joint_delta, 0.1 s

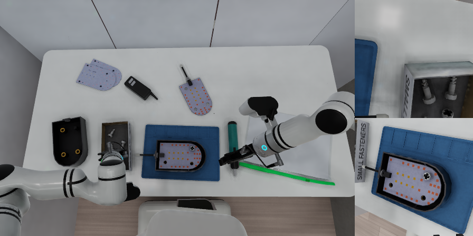R joints 43 66 -136 -97 106 63 22, 232 -122 162, -18 46 -87, 24 -84 -49, 22. L joints -37 -95 -27 -109 -21 96 -94, 268 252 56, 32 29 -90, -22 95 23, 21. Camera 157 -2 852, 28 4 -96, 2 -100 -3

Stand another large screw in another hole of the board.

R500500500500500500500499 L510502509530509467506499
